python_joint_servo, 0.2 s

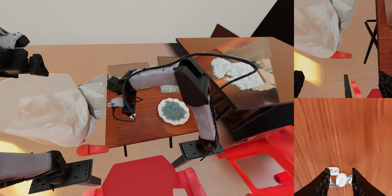R joints 54 123 92 -56 0 -29, 245 26 27, 2 4 -100, 99 -14 2, 30. L joints 11 77 98 -85 7 11, 273 348 306, 44 -2 -90, -3 -100 1, 94. Camera -104 28 577, 62 -17 -77, -19 -98 7
right.servo_j([0.936, 2.153, 1.603, -0.975, -0.001, -0.501])
right.gripper.move(0.030)
left.servo_j([0.198, 1.350, 1.709, -1.482, 0.116, 0.196])
left.gripper.move(0.094)

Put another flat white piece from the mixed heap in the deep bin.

right.servo_j([0.948, 2.135, 1.599, -0.985, 0.002, -0.482])
